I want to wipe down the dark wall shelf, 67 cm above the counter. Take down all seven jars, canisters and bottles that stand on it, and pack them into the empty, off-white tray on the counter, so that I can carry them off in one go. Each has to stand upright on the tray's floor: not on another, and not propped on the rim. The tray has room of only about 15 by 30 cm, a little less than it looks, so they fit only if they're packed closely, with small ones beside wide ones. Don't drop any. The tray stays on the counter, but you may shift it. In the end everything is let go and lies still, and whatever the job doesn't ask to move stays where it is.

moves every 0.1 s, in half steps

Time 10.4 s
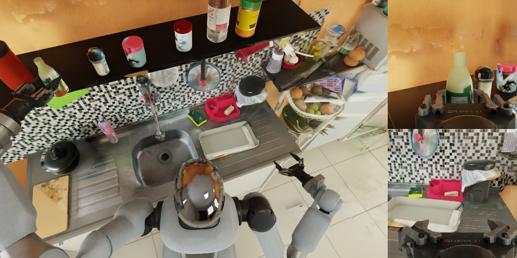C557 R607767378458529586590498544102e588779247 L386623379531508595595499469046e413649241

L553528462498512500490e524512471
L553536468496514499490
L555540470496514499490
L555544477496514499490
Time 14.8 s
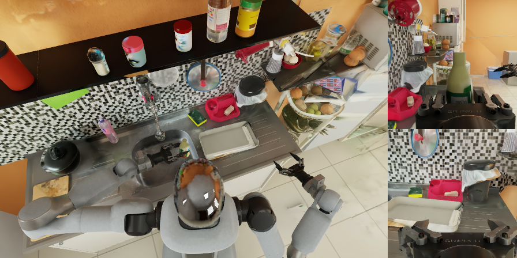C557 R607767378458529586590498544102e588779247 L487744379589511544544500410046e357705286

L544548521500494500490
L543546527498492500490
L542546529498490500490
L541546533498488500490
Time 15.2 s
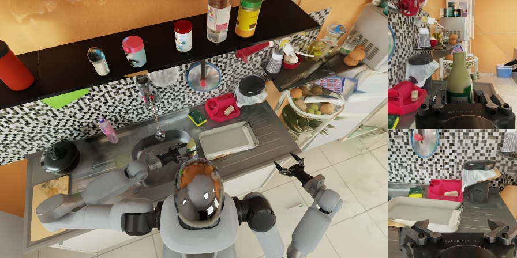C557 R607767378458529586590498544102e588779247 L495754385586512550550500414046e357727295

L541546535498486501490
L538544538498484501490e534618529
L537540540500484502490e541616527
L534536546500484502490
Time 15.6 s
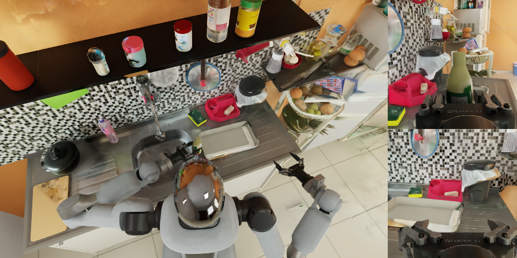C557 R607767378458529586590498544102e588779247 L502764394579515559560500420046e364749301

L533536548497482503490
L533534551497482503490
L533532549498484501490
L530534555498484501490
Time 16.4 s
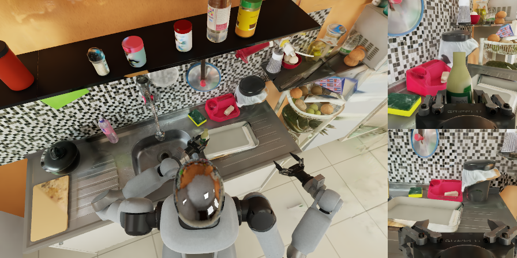C557 R607767378458529586590498544102e588779247 L512778414563521575576500435046e385775313

L512508519
L509506515500496500490
L510506517
L513506516500498500490e514502520
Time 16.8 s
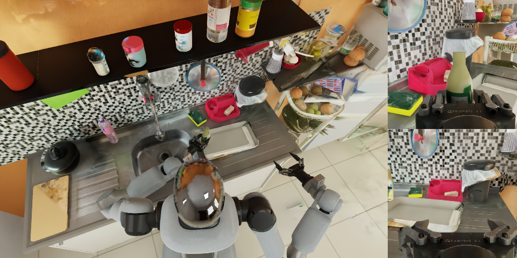C557 R607767378458529586590498544102e588779247 L513780418561522576578500438046e388778316

L509504515502496500490e509500521
L510500511
L511502507
L508500510500498500490
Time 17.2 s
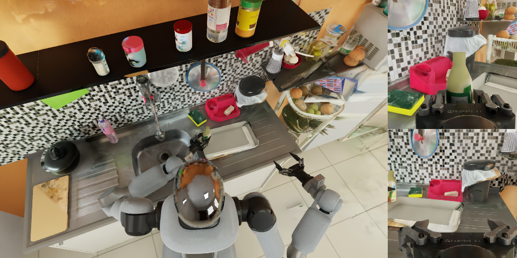C557 R607767378458529586590498544102e588779247 L514782421559523577579500439046e390778318

L508498508
L508498508
L507498504
L506496500
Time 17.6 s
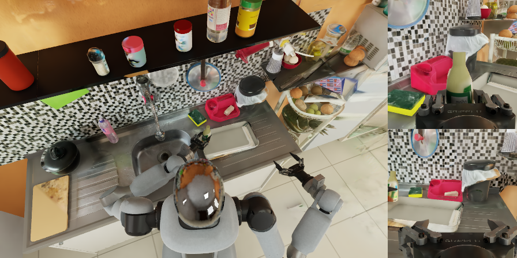C557 R607767378458529586590498544102e588779247 L514783422558523578580500440046e391779319

L507494498
L505492497
L505492497
L505492497
L504494499
L502496499
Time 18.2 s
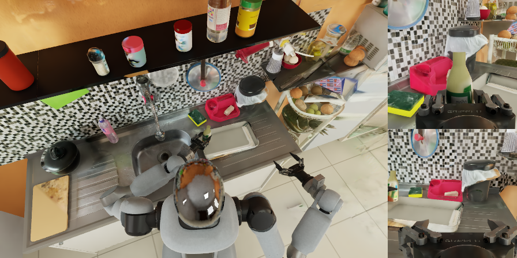C557 R607767378458529586590498544102e588779247 L515782422559523578580500440046e391779319

hold
hold
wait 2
L506502508507500496490
L510502517513500491490
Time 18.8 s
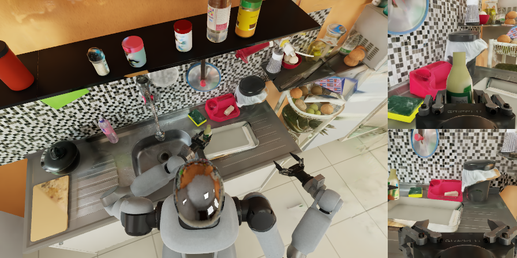C557 R607767378458529586590498544102e588779247 L516780423559517579580501440046e392779319

L513516522513500489490
L512518526516500487490
L510536519510500492490
L505550514505498497490
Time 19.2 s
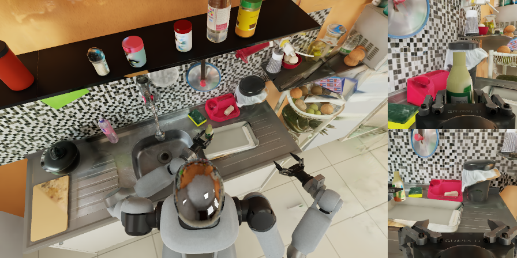C557 R607767378458529586590498544102e588779247 L518784427560505580580501440046e394782318

L502538507
L497532505
L492526506
L493528504
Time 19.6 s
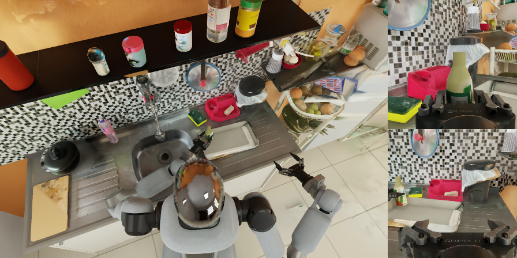C557 R607767378458529586590498544102e588779247 L518789428560505580580500440046e396783317

L493522502e505508487
L495518503e505508487
L495516505
L495512505
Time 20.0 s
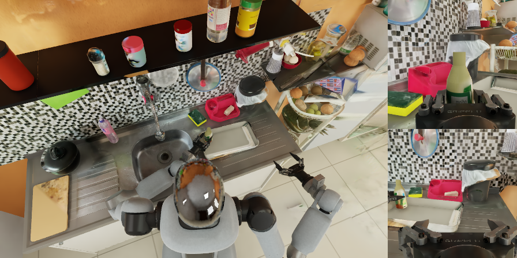C557 R607767378458529586590498544102e588779247 L517793428560505580580501440046e396784316

L495512505
L495512505
L495514505
L496508501
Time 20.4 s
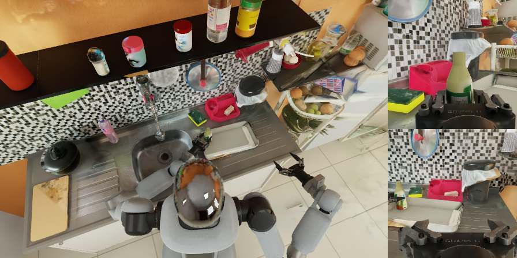C557 R607767378458529586590498544102e588779247 L517795429560505580580501440046e396784315

L498504500
hold
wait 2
L498502501500500500514
L498502501500500500513
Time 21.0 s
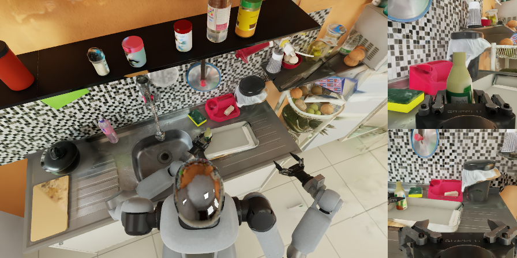C557 R607767378458529586590498544102e588779247 L517795429560505580580500440051e396784315

L498502501500500502511
L500504500
hold
hold
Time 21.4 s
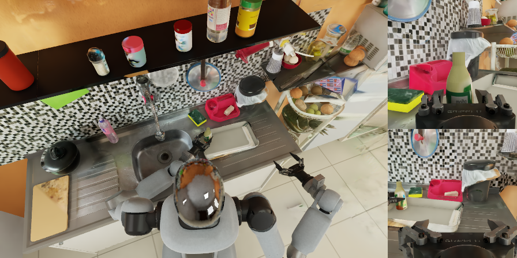C557 R607767378458529586590498544102e588779247 L517795429560505580580501440058e396784315

hold
L492478490
L484456480
L478424466501502496500
L474408454
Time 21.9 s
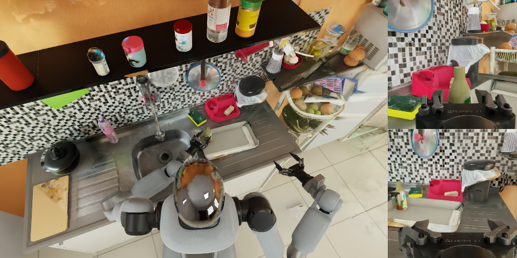C557 R607767378458529586590498544102e588779247 L512785424560505580580501440058e390780313

L476400438500512500500e449468467
L483400426500520500500e443458465
L480402423500524500500
L483406419498528501500
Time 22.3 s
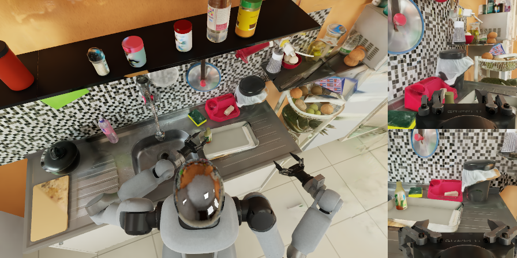C557 R607767378458529586590498544102e588779247 L508768410571507570571500429058e378770307

L483406421500528502508
L482404423501528502508e445428474
L480408423499528504511e450426471
L478408424499526504507
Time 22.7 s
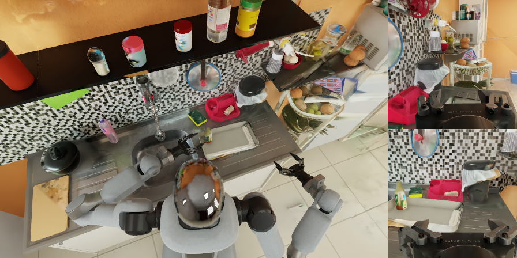C557 R607767378458529586590498544102e588779247 L504750395583510555555500417068e366753302

L477408426501526504508
L474408430501524504506
L468408438501520504506
L465406442501520504500e471360452
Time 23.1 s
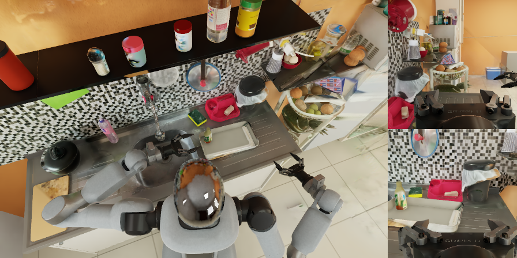C557 R607767378458529586590498544102e588779247 L498731381591512540540500408076e358728294

L459406451503514505500e488272433
L454408460502510507500
L448416468500502510500
L439410479500496506500e556372382
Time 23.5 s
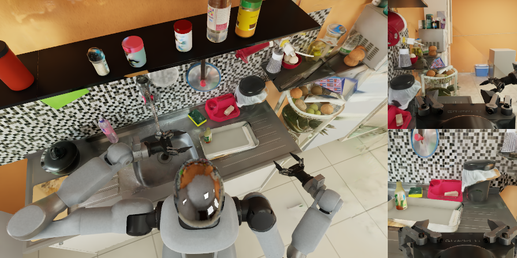C557 R607767378458529586590498544102e588779247 L489712372593516534534501406077e362688276

L433412481501492504500
L428412484501488502500
L423416479501484502500
L422418474500482502500
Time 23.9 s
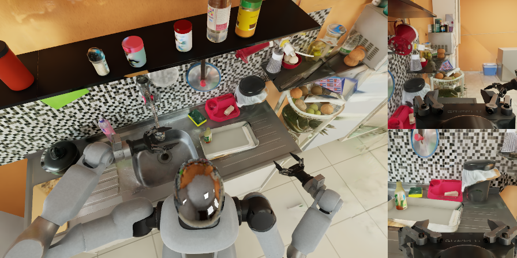C557 R607767378458529586590498544102e588779247 L474694367589518542542502409077e375678252

L420420474500482500500
L417420477502480500500
L413418486500478500500
L413416495500478500500
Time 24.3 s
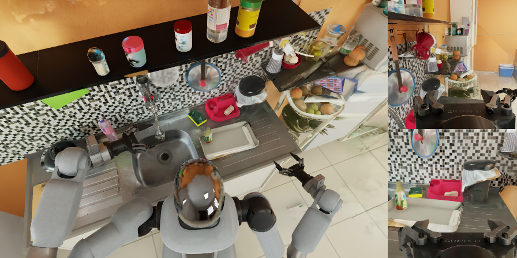C557 R607767378458529586590498544102e588779247 L458679363583519553554501416077e387678234

L411416509500478500500
L414414516500480500500
L414414524500480502500
L414416530500478502500
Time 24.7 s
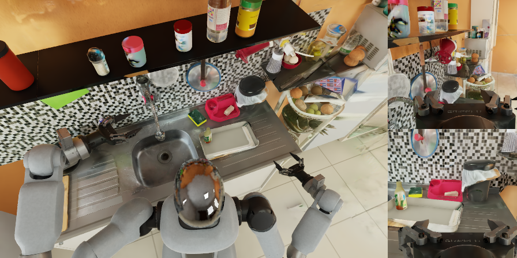C557 R607767378458529586590498544102e588779247 L441663366574521564566501425077e393674232

L417416535500478502500e538438514
L419416537500480500500e544428521
L419418544500480502500
L420420546498480501500
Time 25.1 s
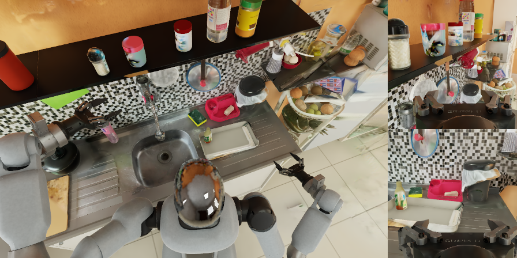C557 R607767378458529586590498544102e588779247 L425648374564522574576501435077e399661237

L424418549500480502500
L423418551500480500500e539428551
L432426551500482500500e546428555
L437438552498482501500
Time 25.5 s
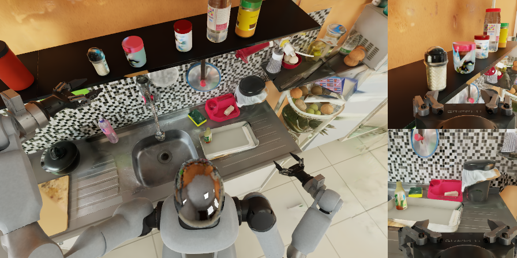C557 R607767378458529586590498544102e588779247 L411633384553524581583500445077e405649247

L461460540498488500500
L484476523
L494488515500498500500e528476519
L497492514e534472519
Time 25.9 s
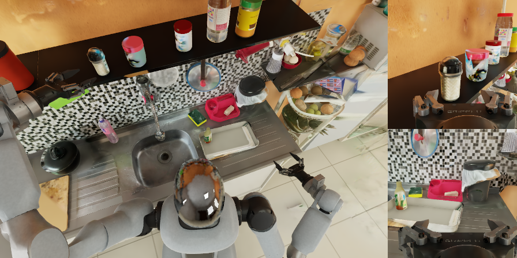C557 R607767378458529586590498544102e588779247 L408629389550524583585500448077e408644253

L495496513500496502500
L493496511
L496494509
L495494511
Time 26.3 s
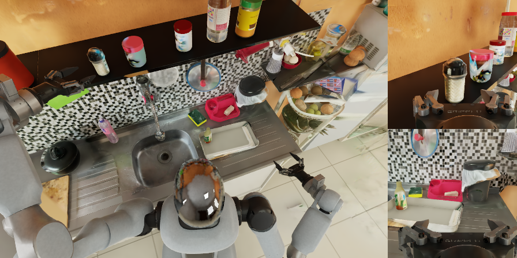C557 R607767378458529586590498544102e588779247 L406628391549525584586501450077e411642255

L498496508e516488510
L501498502e515490506
hold
hold
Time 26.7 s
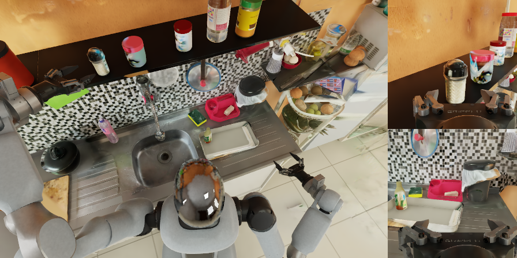C557 R607767378458529586590498544102e588779247 L406628392549524584586501449077e412640256

hold
L508504518
L516510537
L525516549
L529516548
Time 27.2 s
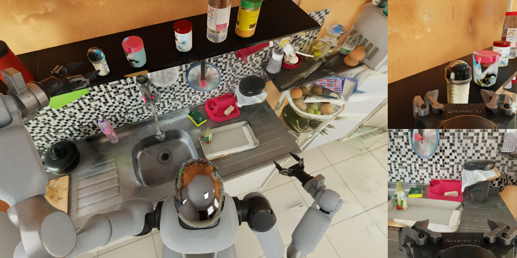C557 R607767378458529586590498544102e588779247 L409629399549524584586501450077e412639260

L531516549e514484528
L530516547e514484526
L519512530
L517508523
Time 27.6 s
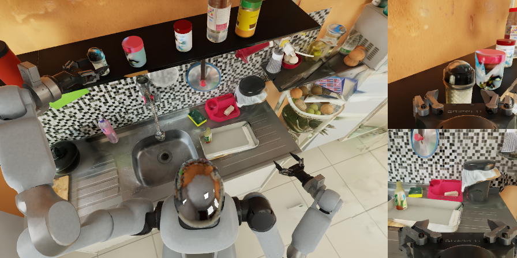C557 R607767378458529586590498544102e588779247 L414632406549524584586500450077e414636265

L517506525
L515508522
L508504510500498500460
L503500503500498500460
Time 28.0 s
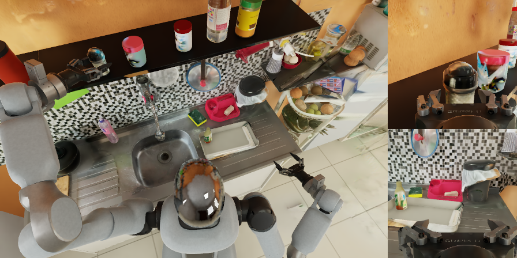C557 R607767378458529586590498544102e588779247 L415633410548524584587500450058e414636266

L502500499500500500464
L502500499500500500483
L502500499500500500485
L502500500500500500485
L500500500500500500485
L500492500
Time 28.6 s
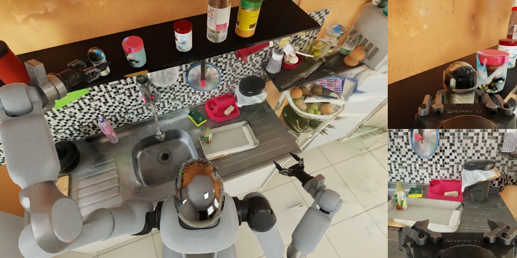C557 R607767378458529586590498544102e588779247 L416633409548524584587500451048e415636266

L500482500
L502470500
L502464500
L502474500
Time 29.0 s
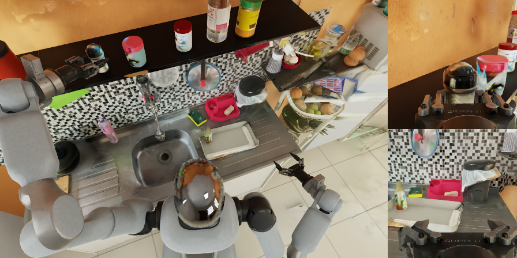C557 R607767378458529586590498544102e588779247 L416628409548525584587500451048e415635267

L500486500
L500494500
L502496500
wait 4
L491494471
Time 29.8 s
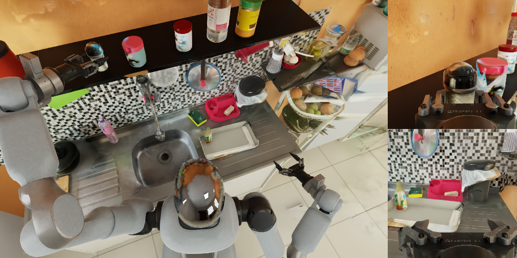C557 R607767378458529586590498544102e588779247 L416627409548524584587500450048e415635267

L481490444
L476488440
L494502443500496500490
L508514436
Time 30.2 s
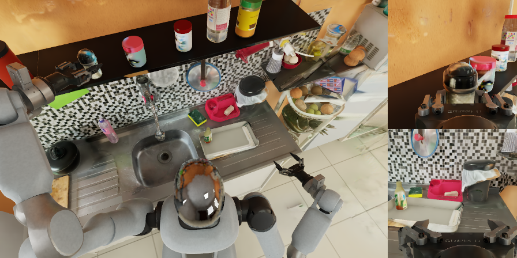C557 R607767378458529586590498544102e588779247 L414626397547524585587501451048e417638258

L515516432
L521528439498498501490
L532536446
L539542452
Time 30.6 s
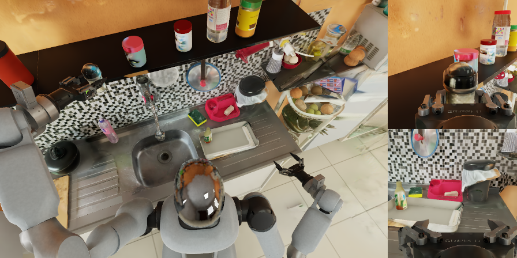C557 R607767378458529586590498544102e588779247 L419630385546525585588502452048e422643246

L540546456
L545548462500502498490e504540443
L546550464e493546445
L549554467500506498490
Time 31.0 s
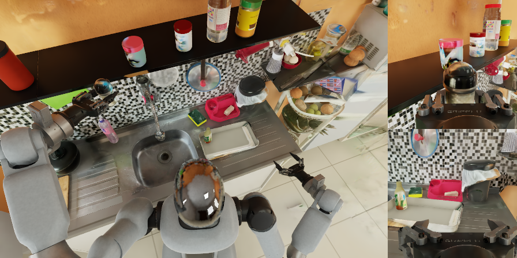C557 R607767378458529586590498544102e588779247 L428639377547524585587501451048e425650235

L548554471500506500490
L546556474500508498490
L544558474502508499490e477548461
L541562477502510499490e462552464
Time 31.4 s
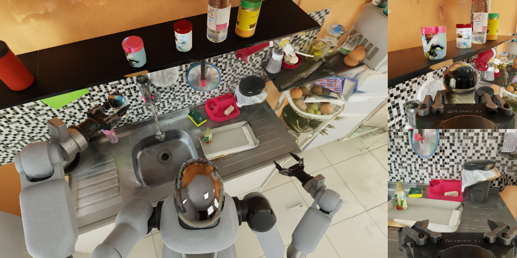C557 R607767378458529586590498544102e588779247 L436649372551522583585502447048e423658227

L547562479502512499490
L544564482501514496490
L539566483501516496490e454544484
L536568486503516495490e443546490
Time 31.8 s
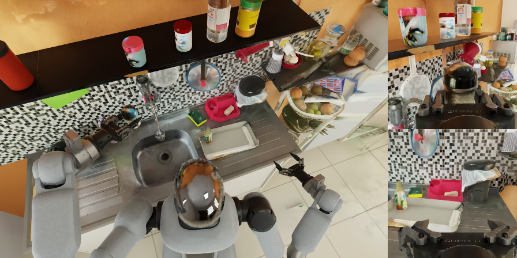C557 R607767378458529586590498544102e588779247 L445661368560519578579502439048e416666223

L536566486503518495490
L536572488503518495490
L535570490503520495490
L535570492501520494490
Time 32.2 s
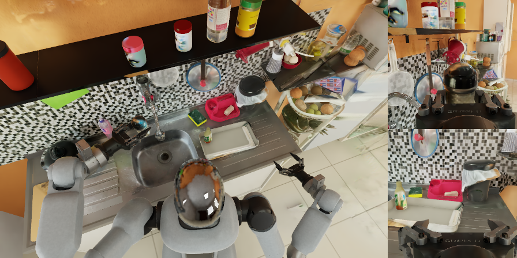C557 R607767378458529586590498544102e588779247 L451674367570515570571501430048e406672224

L532568494501520494490
L534568496503520495490
L533570498501520494490
L535570500501520494490
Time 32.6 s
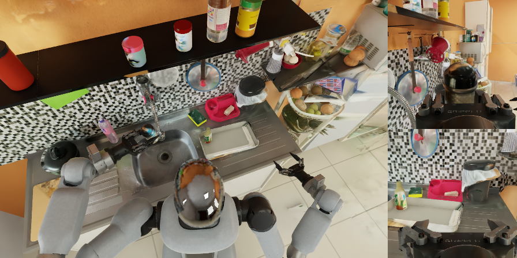C557 R607767378458529586590498544102e588779247 L457687366579511560561502420048e395674231

L534568502502520492490
L534568504500518494490
L535566507500516494490
L537564507501516494490
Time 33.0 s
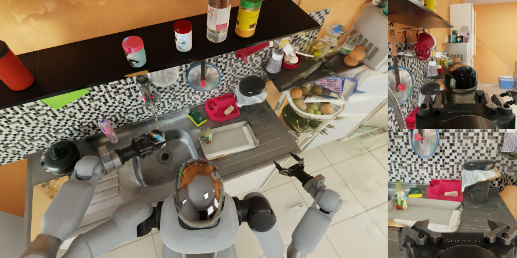C557 R607767378458529586590498544102e588779247 L464700368586507550550501414048e382675243

L539564508499516496490
L541560510499512496490
L540558512499512496490
L544556513499510498490
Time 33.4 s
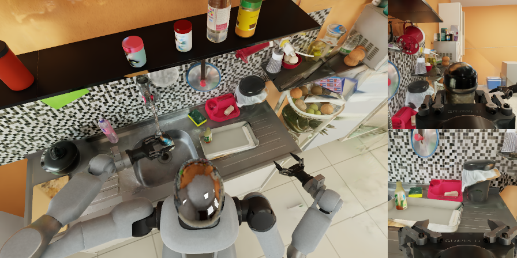C557 R607767378458529586590498544102e588779247 L472713370590505543543500410048e370680259

L545552517500508500490
L549550516
L549548518
L551546517498504500490
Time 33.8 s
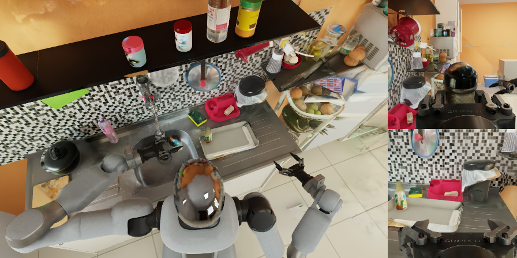C557 R607767378458529586590498544102e588779247 L481724375591506540541500409048e361691274

L553544517
L552540521500500502490
L552538523
L556536522500498502490
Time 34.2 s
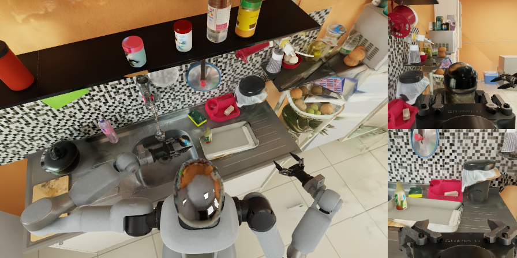C557 R607767378458529586590498544102e588779247 L491733380591508541541500409048e356711288

L556536524498496501490
L556532524500496502490
L555532526500496502490
L555532528500496502490e536626561
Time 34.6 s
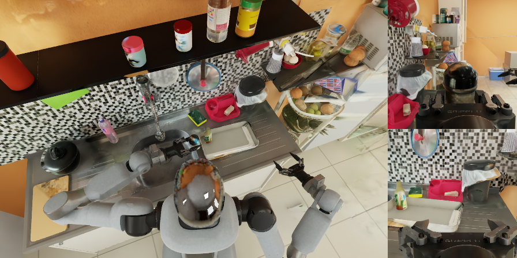C557 R607767378458529586590498544102e588779247 L502741386589511544544500410048e359735301

L555532528500496502490e545618559
L554528532498494501490
L556530532499494504490
L556530531499494504490
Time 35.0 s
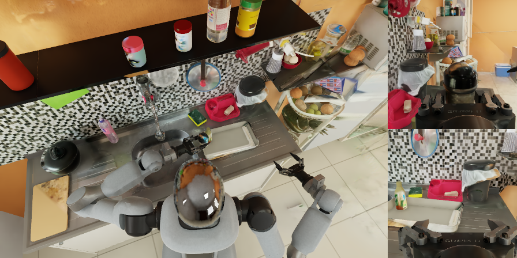C557 R607767378458529586590498544102e588779247 L513748393587515548548500412048e369754313

L556532531498494501490
L556530532500494502490
L555532534499494504490
L553532536
